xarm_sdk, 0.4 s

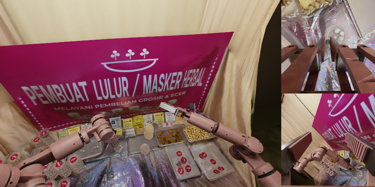R 450 -87 454, 46 88 13, 71 -28 -65, 68. L 496 166 59, 21 -7 -98, -35 -94 -1, 10. Base. Camera 57 1 833, 77 0 -63, 1 -100 0
right.set_servo_cartesian([449.5, -86.8, 454.0, -78.9, -48.8, -35.9])
right.set_gripper_position(712)
left.set_servo_cartesian([495.8, 165.8, 58.7, -179.4, -12.5, -20.8])
left.set_gripper_position(103)
base.move(0.0, 0.0, 0.0)

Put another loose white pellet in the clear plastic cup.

right.set_servo_cartesian([449.8, -87.0, 453.8, -78.9, -48.8, -35.9])
right.set_gripper_position(718)
left.set_servo_cartesian([482.9, 140.1, 53.5, -179.8, -13.7, -25.0])
left.set_gripper_position(81)
